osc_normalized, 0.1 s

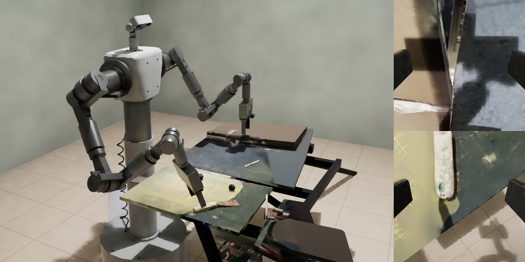R 480 -381 76, 24 23 -94, 70 -71 1, 94. L 487 430 108, 3 -1 -100, 1 -100 1, 94. Camera 956 -1672 876, -33 88 -34, 94 35 0

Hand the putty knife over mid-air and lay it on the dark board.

[0.003, 0.001, -0.001, -0.002, -0.007, 0.003, -1.00, 0.000, 0.000, 0.000, 0.000, 0.000, 0.000, -1.00]
